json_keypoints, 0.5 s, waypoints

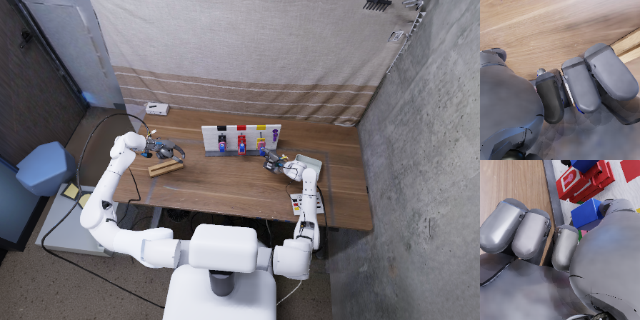R 642 -130 190, 63 78 1, -1 0 100, 33, tips -23 -143 236, -20 -181 236, -4 -138 138, 19 -142 130, 32 -145 124. L 511 284 266, -44 -59 -68, 81 8 -58, 52, tips -54 137 231, -52 198 232, -18 138 131, 4 142 127, 23 144 123. Camera -184 -41 1394, 54 2 -84, 7 -100 2
{"right": {"points": [566.3, -223.4, 189.6, 642.2, -130.3, 163.9, 641.8, -130.4, 216.7], "thumb": [-23.3, -142.7, 236.3], "index": [-19.8, -180.6, 235.8], "middle": [-4.1, -138.0, 138.3], "ring": [18.7, -141.9, 130.0], "little": [32.4, -145.1, 124.0]}, "left": {"points": [563.4, 354.8, 347.9, 540.1, 286.9, 245.2, 481.9, 281.5, 287.3], "thumb": [-54.1, 137.3, 231.1], "index": [-51.8, 197.7, 231.7], "middle": [-18.4, 138.3, 130.7], "ring": [4.2, 142.3, 127.2], "little": [22.5, 144.5, 123.1]}}

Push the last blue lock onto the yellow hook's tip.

{"right": {"points": [572.7, -224.2, 189.7, 648.7, -131.2, 180.2, 648.5, -131.2, 200.2], "index": [-19.7, -180.4, 235.8]}, "left": {"points": [563.6, 354.8, 348.2, 541.2, 287.1, 244.8, 481.1, 281.4, 288.2], "thumb": [-54.0, 137.7, 231.1], "index": [-51.5, 197.0, 231.7], "ring": [4.2, 142.2, 127.3], "little": [22.5, 144.6, 123.0]}}
